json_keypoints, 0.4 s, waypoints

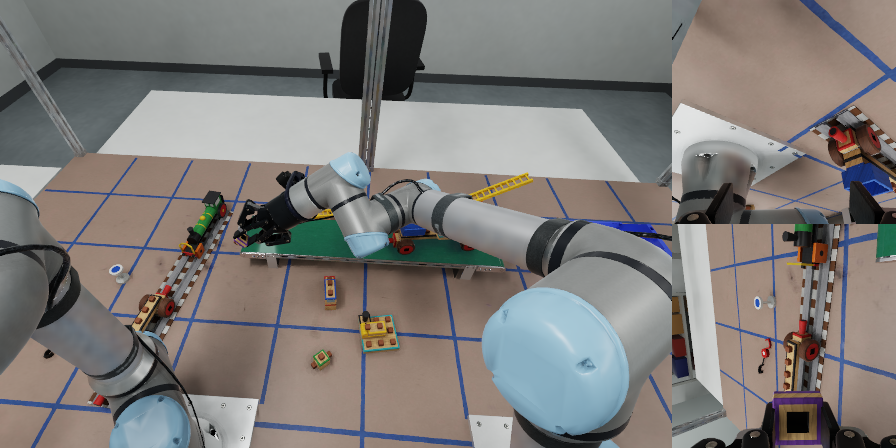R 387 291 286, -9 78 -62, -2 -62 -78, 31. L -62 665 182, 41 -53 -74, 79 61 0, 80. Camera -110 57 897, 67 3 -74, 6 -100 1
{"right": {"points": [397.9, 197.1, 360.4, 387.0, 306.7, 306.3, 386.2, 275.0, 266.3]}, "left": {"points": [-111.5, 728.7, 270.9, -22.6, 695.4, 182.2, -101.5, 634.6, 181.9]}}

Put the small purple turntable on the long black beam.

{"right": {"points": [387.9, 121.6, 406.5, 378.8, 234.1, 364.6, 378.9, 225.6, 346.5]}, "left": {"points": [-111.4, 728.8, 271.0, -22.6, 695.4, 182.2, -101.7, 634.6, 181.9]}}
